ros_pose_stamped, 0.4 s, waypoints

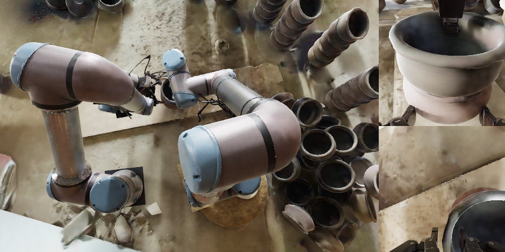R 398 -84 139, -7 -20 -98, 29 94 -21, 31. L 427 29 57, -15 -72 -68, -98 21 -1, 88. Camera 77 4 1119, 16 -8 -98, -12 -99 6
right_pose: {position: {x: 0.3981, y: -0.0840, z: 0.1393}, orientation: {x: -0.147, y: -0.983, z: 0.104, w: 0.018}}
right_gripper: {position: 0.0310}
left_pose: {position: {x: 0.4270, y: 0.0293, z: 0.0568}, orientation: {x: 0.574, y: -0.713, z: 0.255, w: 0.312}}
left_gripper: {position: 0.0876}

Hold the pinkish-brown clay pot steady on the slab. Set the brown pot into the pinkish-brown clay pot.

right_pose: {position: {x: 0.3980, y: -0.0831, z: 0.1488}, orientation: {x: -0.148, y: -0.983, z: 0.104, w: 0.018}}
right_gripper: {position: 0.0317}
left_pose: {position: {x: 0.4269, y: 0.0293, z: 0.0570}, orientation: {x: 0.574, y: -0.713, z: 0.255, w: 0.312}}
